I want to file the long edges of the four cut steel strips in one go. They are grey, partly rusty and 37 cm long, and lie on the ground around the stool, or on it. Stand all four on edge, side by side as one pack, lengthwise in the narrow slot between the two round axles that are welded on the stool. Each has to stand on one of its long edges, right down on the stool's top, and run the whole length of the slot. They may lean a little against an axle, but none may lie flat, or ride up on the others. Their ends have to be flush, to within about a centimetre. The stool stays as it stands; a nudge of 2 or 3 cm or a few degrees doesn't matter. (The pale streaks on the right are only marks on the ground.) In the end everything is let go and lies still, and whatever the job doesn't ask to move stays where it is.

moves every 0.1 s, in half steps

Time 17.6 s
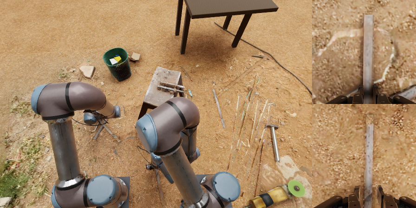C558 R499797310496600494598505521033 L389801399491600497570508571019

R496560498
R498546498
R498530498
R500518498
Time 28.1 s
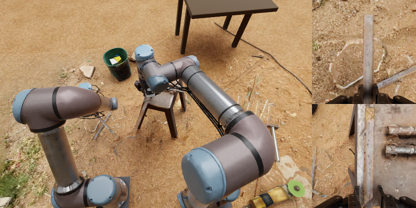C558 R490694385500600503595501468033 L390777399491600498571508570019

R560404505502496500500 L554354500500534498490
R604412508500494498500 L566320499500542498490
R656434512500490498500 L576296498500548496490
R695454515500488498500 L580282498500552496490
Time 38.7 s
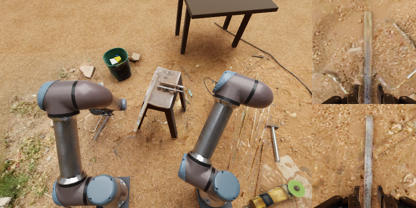C558 R627797439503600502600497507033 L403795411494600496594504466033

R502562500 L498560498
R502548500 L498546498
R500532500 L500532498
R500522500 L500520500
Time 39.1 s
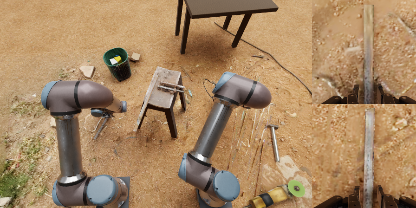C558 R628805440503600502600497507033 L403802411494600495594504466033

R500514498 L500512500
R500508498 L500506500
R500506498
R500504498
R498504498
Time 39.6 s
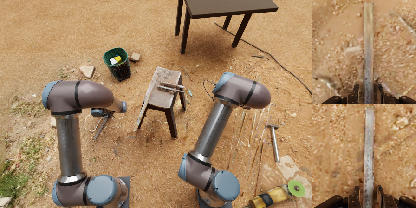C558 R628805440503600502600497507033 L403803411494600495594504466033

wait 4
R500500500
R500502500 L500502500
hold
hold
R500500502500500500466 L500500500500500500466
R500498502500500500466 L500500500500500500466
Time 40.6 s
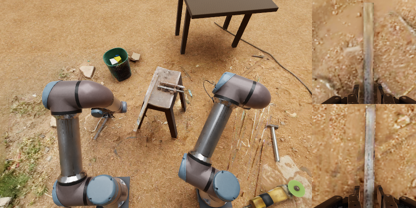C558 R628806439503600501600497507033 L403804411495600495594503466033

R500498502500500498466 L500500500500500500466
hold
R500500502500500500476 L500500500500500500476
R500500502500500500481 L500500500500500500481
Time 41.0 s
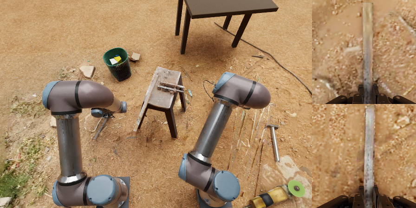C558 R628806439503600501600497507018 L403804411495600495594503466019

R500500500500500500481 L500500500500500500481
R500500500500500500481 L500500500500500500481
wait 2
L500486500
L500472500
L500442500
L502416500
L504394498
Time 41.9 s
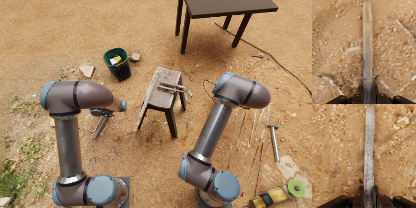C558 R628806439503600501600497507018 L403798411495600495594503466019

L508380497
L521350494502500500490
L531326492
L541300489504498498490
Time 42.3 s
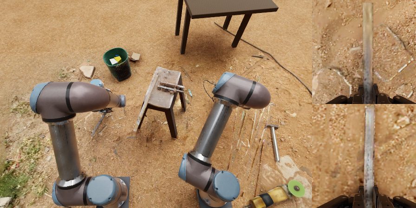C558 R628806439503600501600497507018 L405782410494600495594504466019

L549282486
L553270484
L556264482504498496490
L558260480
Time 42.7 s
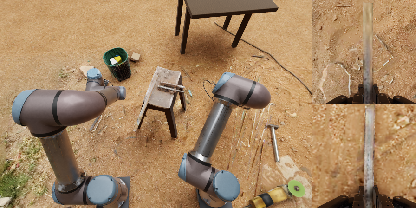C558 R628806439503600501600497507018 L411755409495600497594503467019

L558258480
L558256480504500496490
L558256480
L566258479506500496490
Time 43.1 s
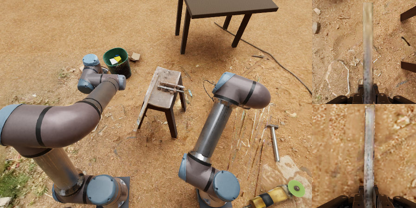C558 R628806439503600501600497507018 L417726407497600498594503467019

L574262476506500496490
L599274468506498496490
L619288461506498496490
L650320451504498496490
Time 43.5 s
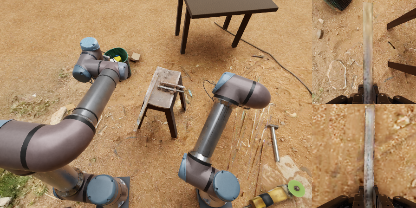C558 R628806439503600501600497507018 L428699404498600501595502468019

L673350445
L695396439504500498490
L710432434
L710472434504500498490
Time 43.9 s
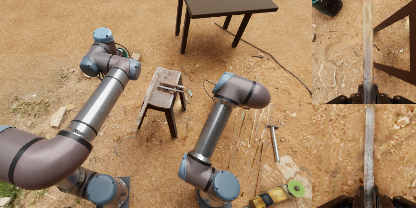C558 R628806439503600501600497507018 L451685397499600502595502468019

L704500434
L679518442
L654526448
L617524461502500498490
